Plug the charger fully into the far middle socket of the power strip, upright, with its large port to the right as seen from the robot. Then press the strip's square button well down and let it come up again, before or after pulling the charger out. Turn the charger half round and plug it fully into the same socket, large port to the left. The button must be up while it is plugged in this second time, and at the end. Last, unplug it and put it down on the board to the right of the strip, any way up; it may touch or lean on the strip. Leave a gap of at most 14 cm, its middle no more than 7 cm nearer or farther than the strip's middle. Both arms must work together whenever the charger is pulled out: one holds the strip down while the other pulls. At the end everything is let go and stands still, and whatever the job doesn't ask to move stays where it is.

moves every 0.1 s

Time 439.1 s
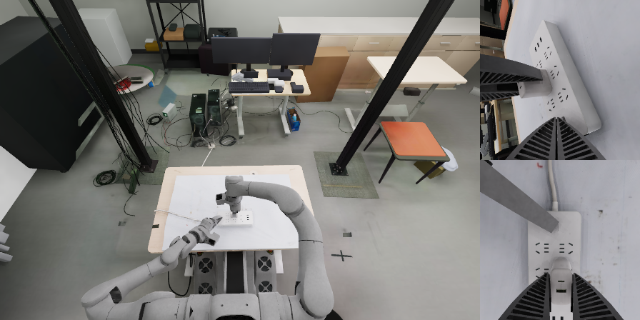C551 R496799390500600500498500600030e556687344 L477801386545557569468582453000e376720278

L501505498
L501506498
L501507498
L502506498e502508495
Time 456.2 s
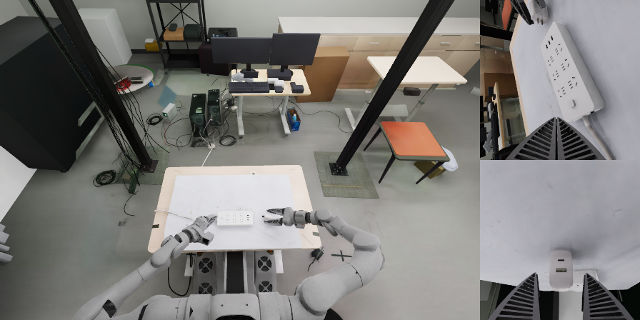C551 R544803388420554527468500405064e621704299 L471791383545557568468582453000e375719265

hold
R506493498
R513486496
R519477493
R522471492
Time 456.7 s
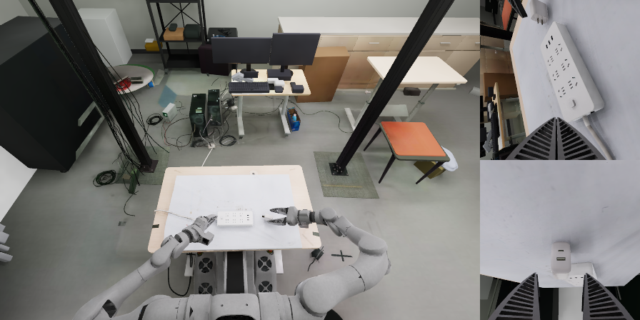C551 R549797386420554527468500405064e623701295 L471791383545557568468582453000e375719265

R523463493
R523459493
R514473498
R505489501
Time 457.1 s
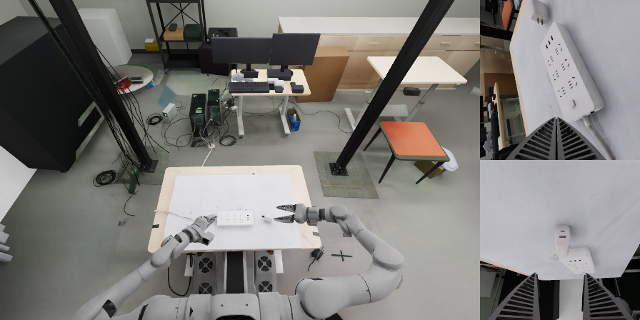C551 R556785385420554527468501405064e625699287 L471791383545557568468582453000e375719265

R500500498
R500502497
R500502497
R500502497
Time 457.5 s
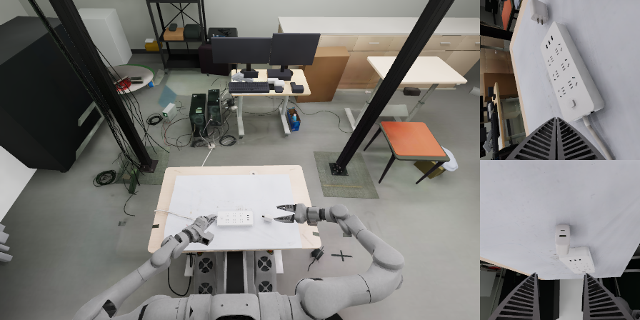C551 R556785385420554527468500405064e625699286 L471791383545557568468582453000e375719265

R500502498
hold
hold
hold
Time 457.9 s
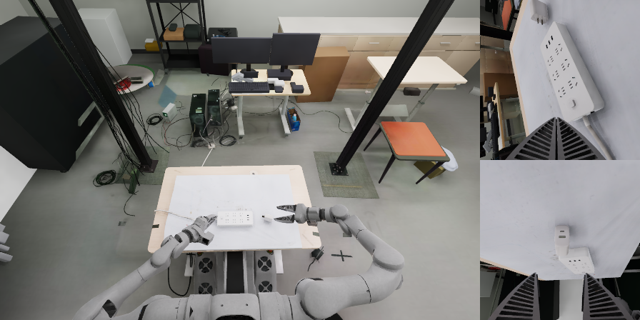C551 R556785384421554527468500405064e625699286 L471791383545557568468582453000e375719265

hold
hold
hold
hold
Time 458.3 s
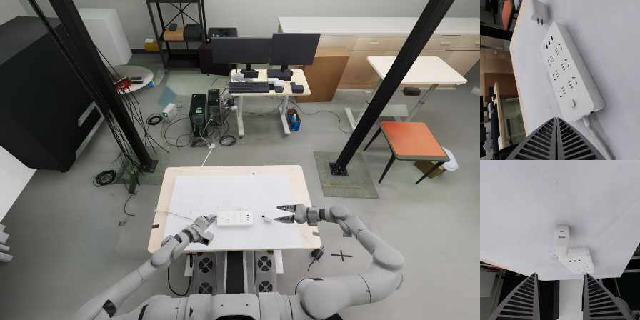C551 R556785384421554527468500405064e625699286 L471791383545557568468582453000e375719265

hold
hold
hold
hold
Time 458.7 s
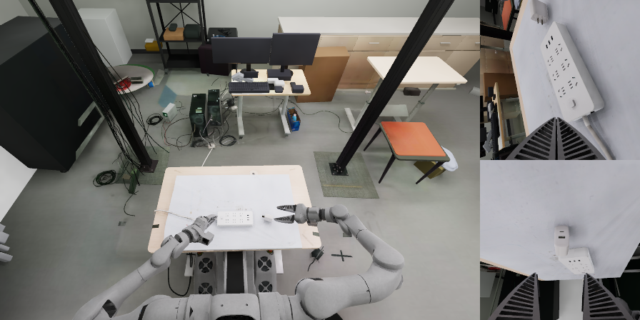C551 R556785384421554527468500405064e625699286 L471791383545557568468582453000e375719265

done
